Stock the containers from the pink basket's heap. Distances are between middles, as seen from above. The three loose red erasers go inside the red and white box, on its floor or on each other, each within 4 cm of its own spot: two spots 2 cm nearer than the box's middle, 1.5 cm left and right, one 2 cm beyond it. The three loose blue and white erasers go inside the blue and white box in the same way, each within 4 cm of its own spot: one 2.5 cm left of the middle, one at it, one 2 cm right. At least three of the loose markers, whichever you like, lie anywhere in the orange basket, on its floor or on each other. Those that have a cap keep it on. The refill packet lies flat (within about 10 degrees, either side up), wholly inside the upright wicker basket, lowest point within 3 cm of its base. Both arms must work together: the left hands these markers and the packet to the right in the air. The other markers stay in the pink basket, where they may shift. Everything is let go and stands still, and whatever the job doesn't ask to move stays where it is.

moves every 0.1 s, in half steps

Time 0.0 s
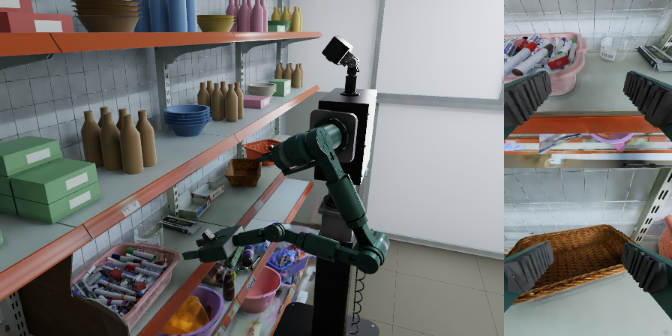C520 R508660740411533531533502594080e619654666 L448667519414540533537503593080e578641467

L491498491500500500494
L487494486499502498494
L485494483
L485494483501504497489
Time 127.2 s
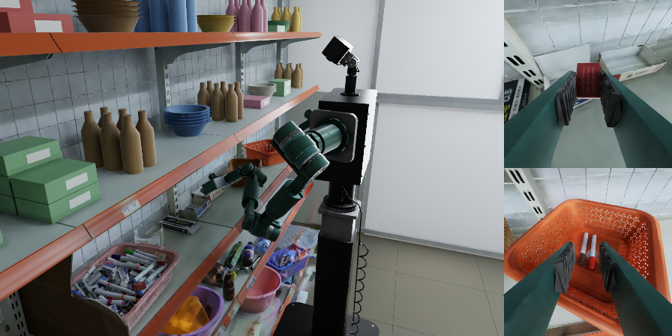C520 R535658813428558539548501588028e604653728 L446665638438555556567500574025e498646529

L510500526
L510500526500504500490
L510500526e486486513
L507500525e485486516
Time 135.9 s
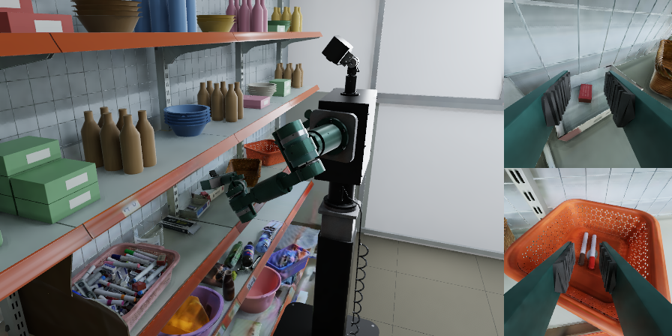C520 R535658813428558539548501588028e604653728 L444669671448540576581494559036e485629544

L511490477502496504500
L512490479504496503500
L507494486
L508496485501496502500
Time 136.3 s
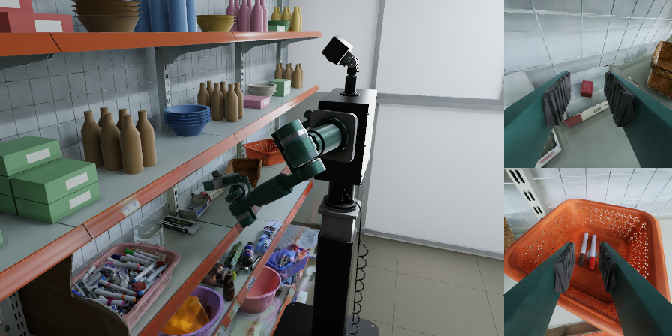C520 R535658813428558539548501588028e604653728 L446668667445537575579495561036e485631540

L512494479502494504500
L514494478502496504500
L513496476502496504500
L513494476502494504500
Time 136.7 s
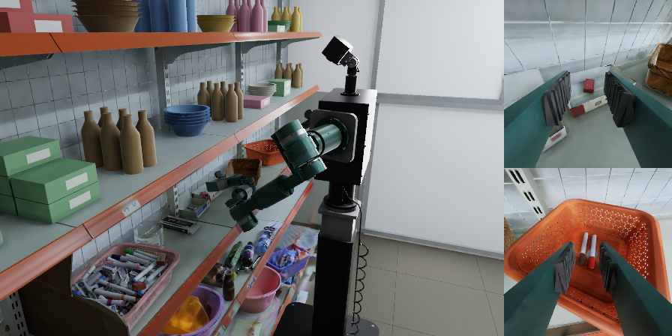C520 R535658813428558539548501588028e604653728 L449666663441535573577497563036e485634537

L514494478499494503500
L514494478499496503500
L508498483
L505498482500496500500
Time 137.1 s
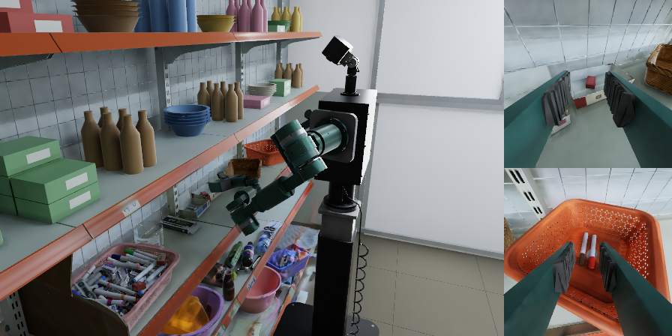C520 R535658813428558539548501588028e604653728 L452665658439534571575497566036e486636535

L506496475498494501500
L507498472498494501500
L505498473497494499500
L505498473497494499500
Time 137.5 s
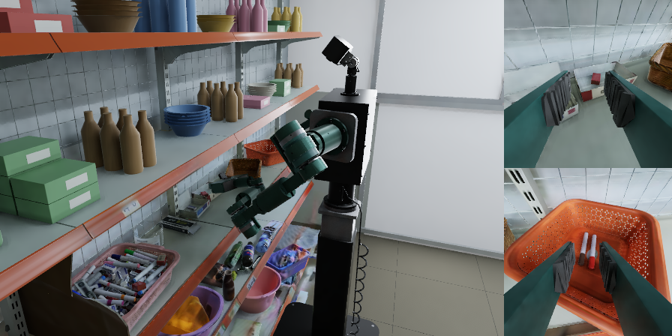C520 R535658813428558539548501588028e604653728 L453664653436535568572499569036e487638532

L505498473499494498500
L504498476497494499500
L501498473497494499500
L498498472496494497500e507512486
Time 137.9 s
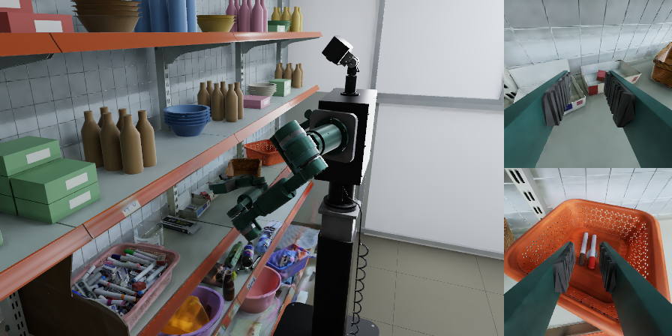C520 R535658813428558539548501588028e604653728 L453664647433537565569499572036e487639530

L495500471496494495500
L496500473497496495500
L496498473496496495500
L495500471496494495500
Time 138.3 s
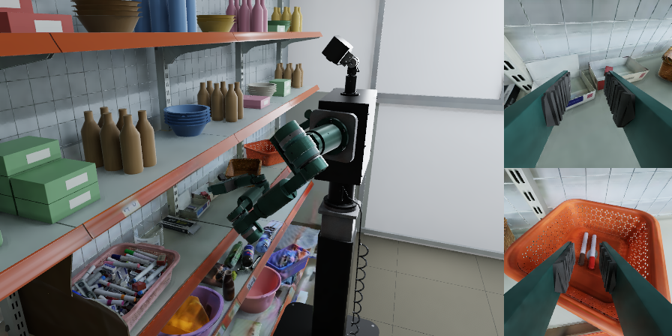C520 R535658813428558539548501588028e604653728 L453663641432541561567499575036e487641527

L498500472496494495500
L499500483
L497500484499498498500
L493500477498496496500
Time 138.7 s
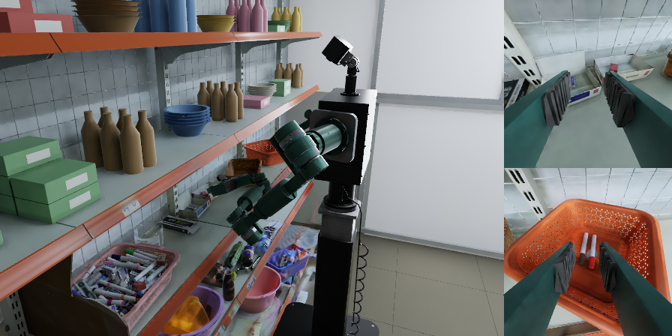C520 R535658813428558539548501588028e604653728 L452663637431544558564499577036e487641525

L492500473496496495500
L494500472496496495500
L494500472496496495500e504508485
L494500472496496497500e506510484
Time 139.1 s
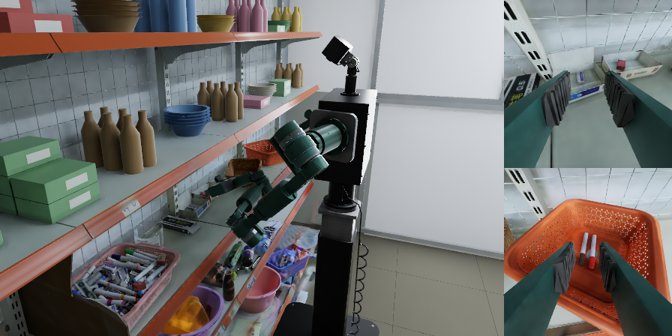C520 R535658813428558539548501588028e604653728 L451663631431548555562500578036e486642522

L494500472498496496500
L495500480
L495500480498498496500
L494500474496498495500
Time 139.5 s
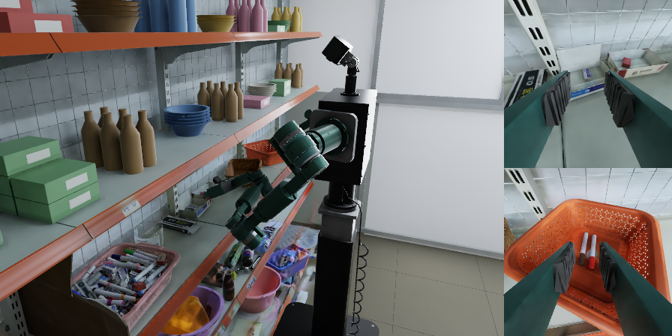C520 R535658813428558539548501588028e604653728 L449663626432550553561499579036e486643519

L494500472
L494500472498498496500
L494500472497498495500
L494498472496498497500
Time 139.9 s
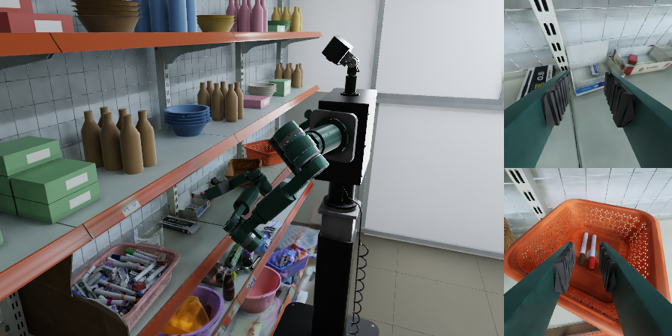C520 R535658813428558539548501588028e604653728 L448663620432553551560499580036e484643516

L494500472496498497500
L495500480
L495500480498498496500
L495500476e504506485
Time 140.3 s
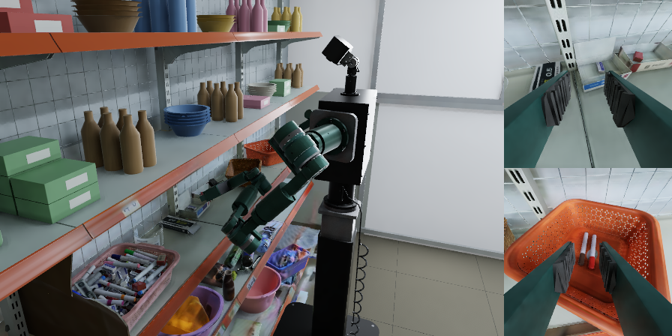C520 R535658813428558539548501588028e604653728 L447663615433556549559499581036e484643512

L494500472496500497500e504508480
L494500472
L494500472498498496500
L494502472
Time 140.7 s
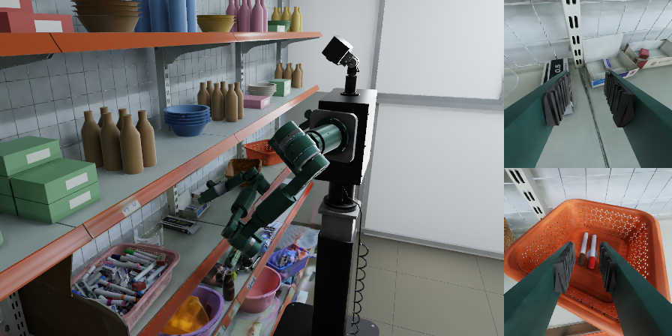C520 R535658813428558539548501588028e604653728 L446663609434558548559499581036e484644508

L494500472498500496500
L497500479
L495500480497498499500
L495500476496500497500
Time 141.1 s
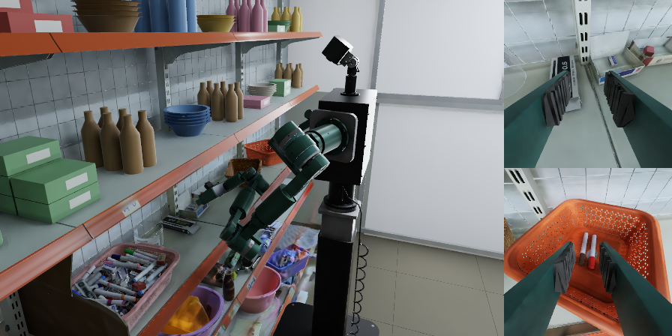C520 R535658813428558539548501588028e604653728 L445663604435560547558500581036e483644504

L494498472
L493498470499500498500
L494500472498500496500
L494500472
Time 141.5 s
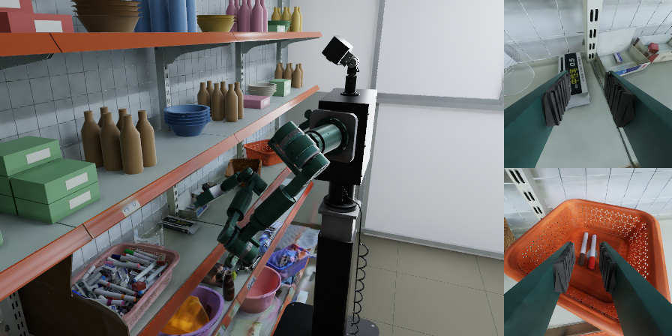C520 R535658813428558539548501588028e604653728 L443662598437561547559499581036e482643499

L494500472496498497500e507504481
L495502480e508506489
L495500480
L495500476499502498500
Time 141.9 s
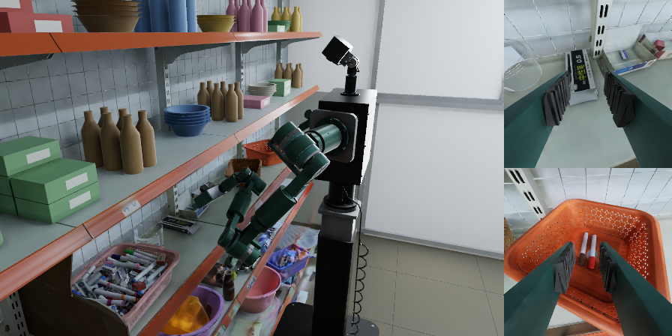C520 R535658813428558539548501588028e604653728 L442662593437563545558500581036e482644496

L494500472
L494500472498500496500
L494500474
L494498474497502499500
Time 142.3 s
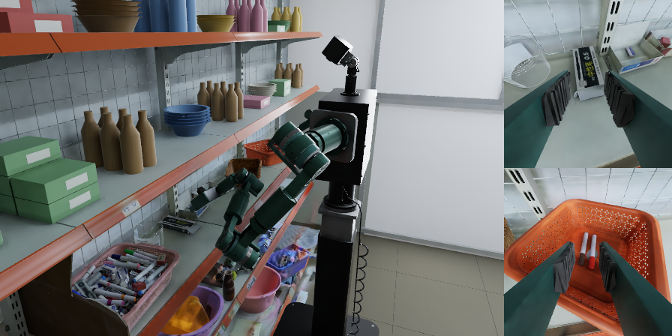C520 R535658813428558539548501588028e604653728 L441662587438565545559500581036e481643490

L494500472e510504478
L495500480e513508485
L498502481500500496500
L495498476
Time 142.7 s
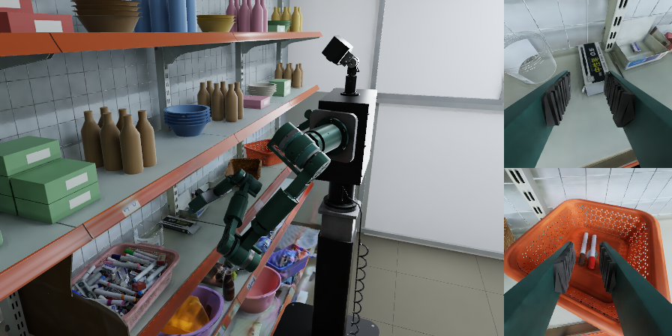C520 R535658813428558539548501588028e604653728 L440662582440566544559500581036e483643485

L494498472497500499500
L496500473
L494500474499502498500e511502475
L494500472e512502474
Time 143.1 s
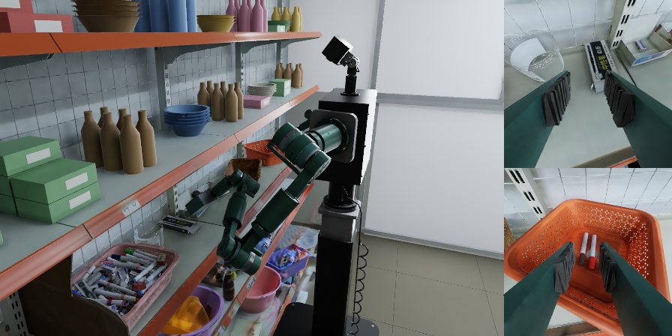C520 R535658813428558539548501588028e604653728 L438662576441567544560500580036e483642480

L496500473499502498500
L495500480
L495500480499500498500
L495498476
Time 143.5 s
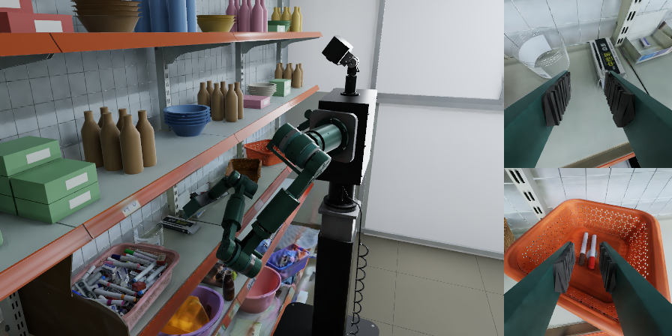C520 R535658813428558539548501588028e604653728 L438662571442568544560500580036e484641475

L494498474499502498500e511500477
L494500474e514502478
L496500473499502498500
L496500473
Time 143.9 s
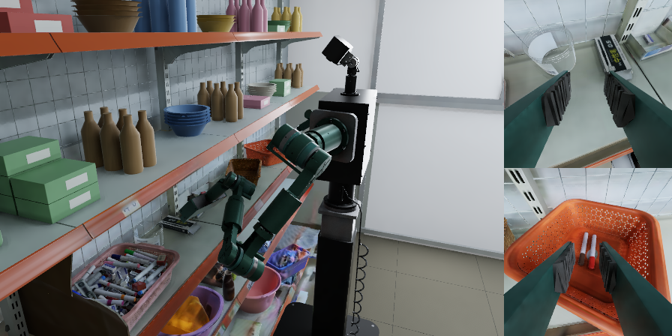C520 R535658813428558539548501588028e604653728 L436662565443569544562500579036e485640469

L494500474499502498500
L495500480
L495498480e509500487
L495500476499502498500e512500483
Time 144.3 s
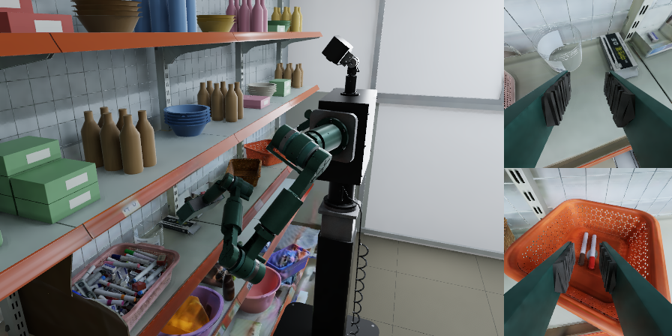C520 R535658813428558539548501588028e604653728 L435661560444570545563500578036e486639463

L496500473
L494500472497500499500
L494500474497502499500
L494498474
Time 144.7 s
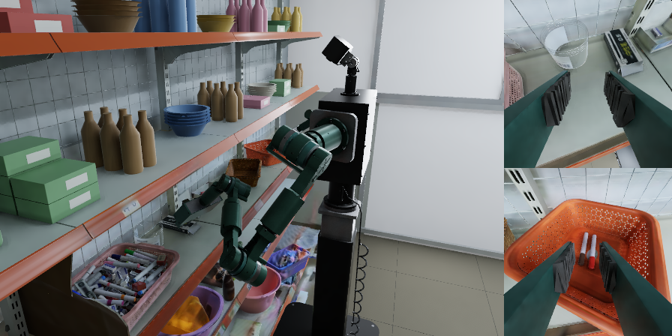C520 R535658813428558539548501588028e604653728 L434661554446571544564500577036e487636458

L495500471499502498500
L498500481
L496500482e511500486
L495498476499502498500e515496480
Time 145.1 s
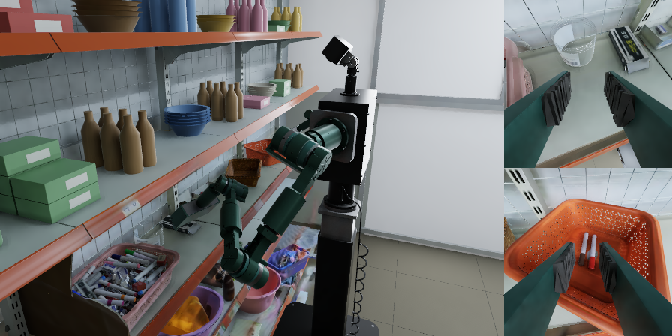C520 R535658813428558539548501588028e604653728 L433661549447572545564500576036e489634452

L496500473
L494500472
L494500474500502500500
L494500474
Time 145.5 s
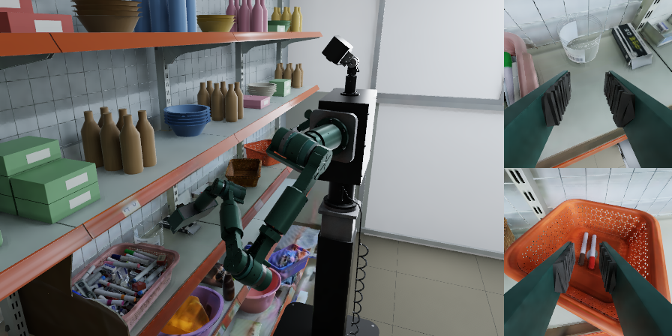C520 R535658813428558539548501588028e604653728 L432661544448572545565500576036e491631447

L495500471499502498500
L497498479
L495498480499502498504
L495500476
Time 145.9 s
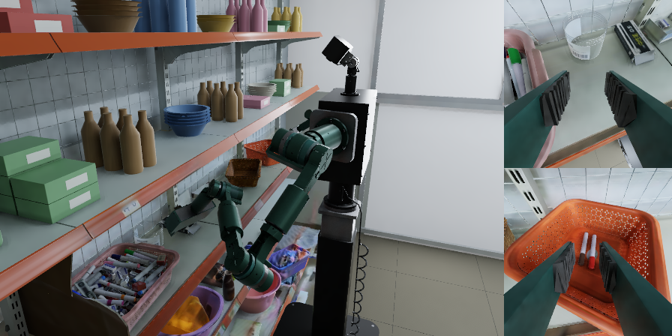C520 R535658813428558539548501588028e604653728 L431660539449573546567499574038e493627441

L495500471e514488478
L496500473498502501500e514488478
L494500474
L494498474499502498500
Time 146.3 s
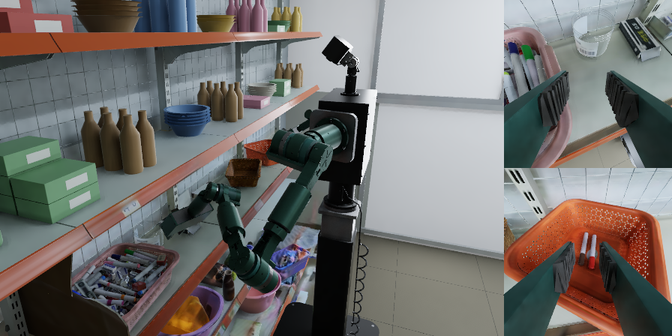C520 R535658813428558539548501588028e604653728 L430660533450573546568500574039e495623436

L496500473
L497500479
L497500479500502500500
L495500476
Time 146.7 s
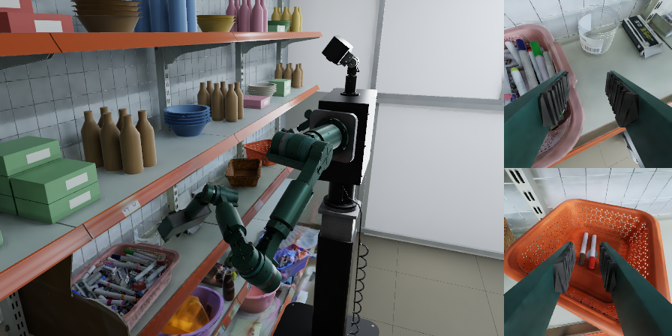C520 R535658813428558539548501588028e604653728 L429660528451574547569500573039e497618431

L494500474499502498500
L496500473
L496498473
L494500474
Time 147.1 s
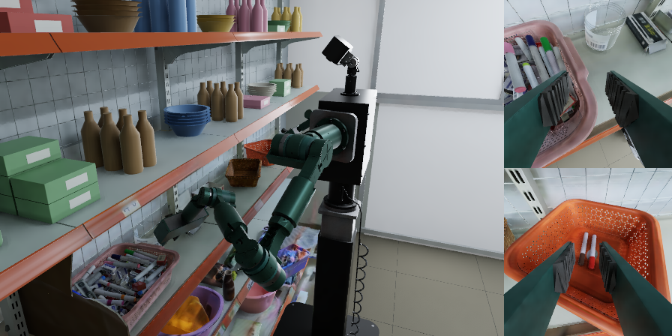C520 R535658813428558539548501588028e604653728 L428660522452574547569500572039e500612426

L494500474497502499500
L496500473
L496498473
L496500473500502500500
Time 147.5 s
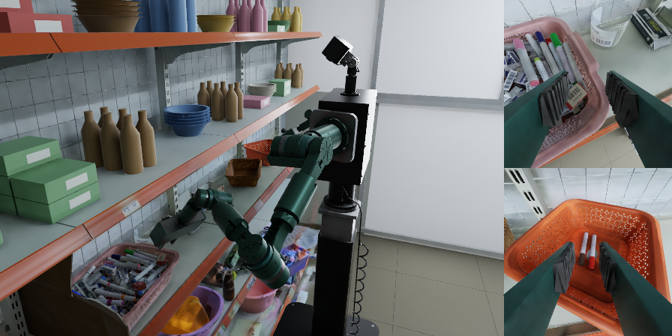C520 R535658813428558539548501588028e604653728 L427660516452575546570500571039e502607423

L494500474
L496500473
L496500473499502498500
L496500473
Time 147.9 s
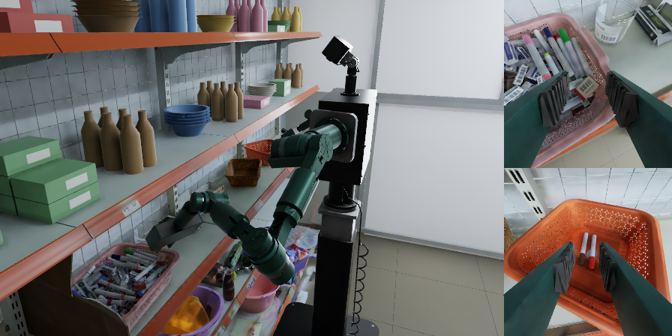C520 R535658813428558539548501588028e604653728 L426659511454575547571500570039e504601419

L494500474
L496500473
L496500473
L496500473
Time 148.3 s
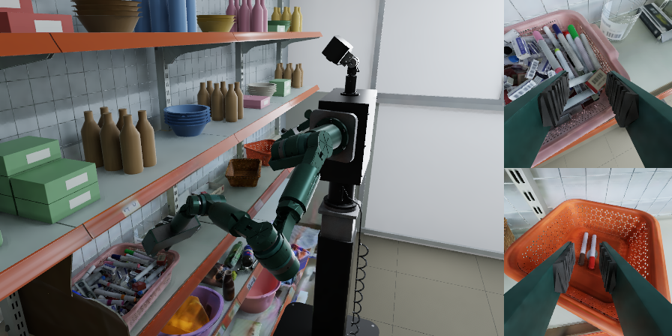C520 R535658813428558539548501588028e604653728 L424659505454575547571500570039e506596417

L496500473499502498500
L495500476
L495500476
L496500473
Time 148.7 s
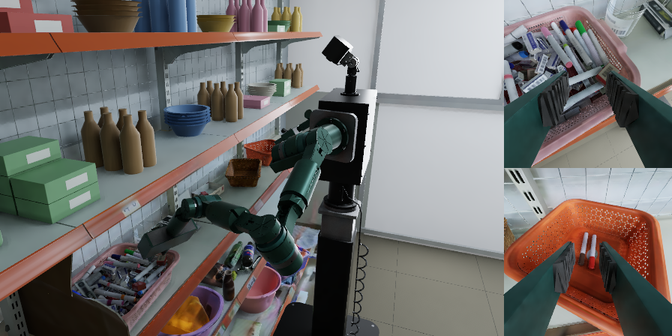C520 R535658813428558539548501588028e604653728 L423659499455576547572500569039e508591415

L496500473
L496500473
L496500473
L496500473
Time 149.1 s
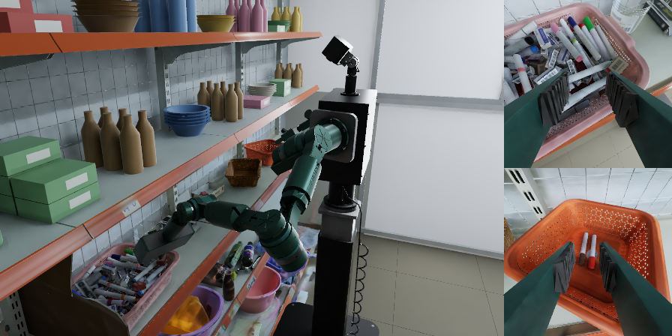C520 R535658813428558539548501588028e604653728 L422659493455576547572500569039e510587413

L495500476
L494500474
L494498474
L497500475
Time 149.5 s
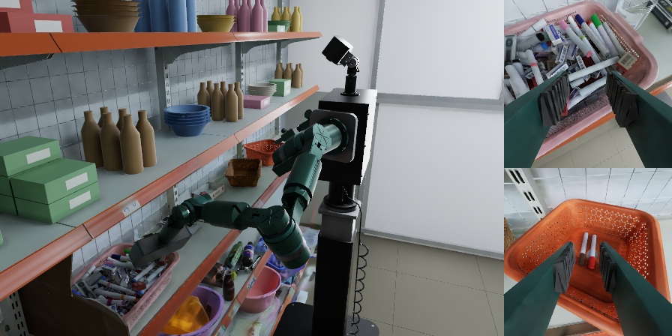C520 R535658813428558539548501588028e604653728 L421658488455576547573500569039e511585413

L498500486
L499500487
L497500484
L498500481
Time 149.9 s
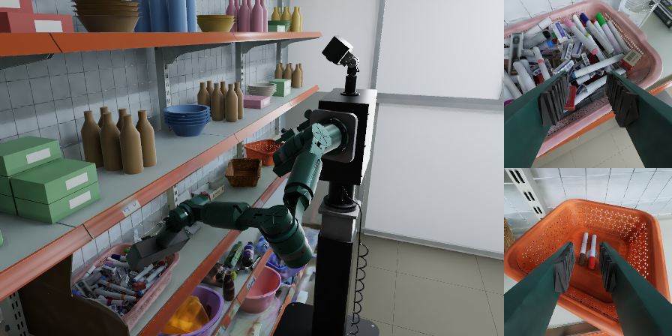C520 R535658813428558539548501588028e604653728 L420658485455575547572500569039e512585412

L497498484
L498500486
L498500486
L499500487
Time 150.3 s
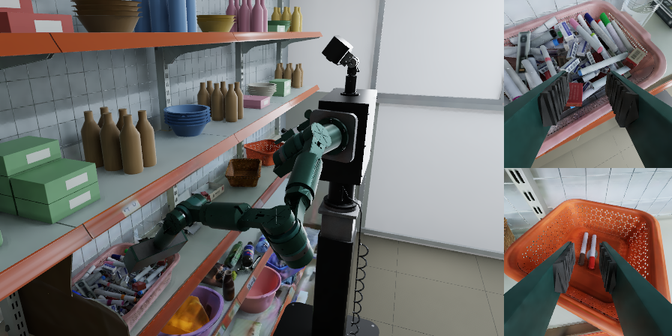C520 R535658813428558539548501588028e604653728 L419658481454575547572500569039e514585412

L499500489
L499500489
L499500494
L499500494
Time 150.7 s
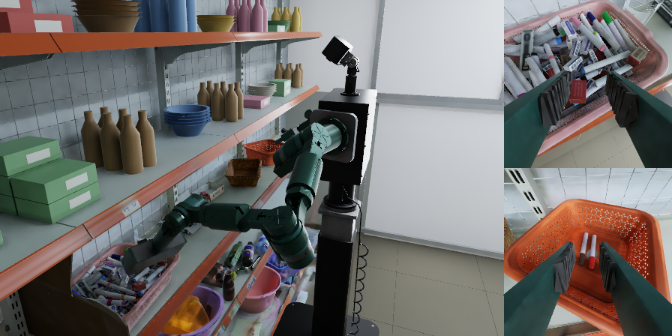C520 R535658813428558539548501588028e604653728 L419658480454575547572500569039e514585412

L499500494
L498500492
L498502492
L498500492
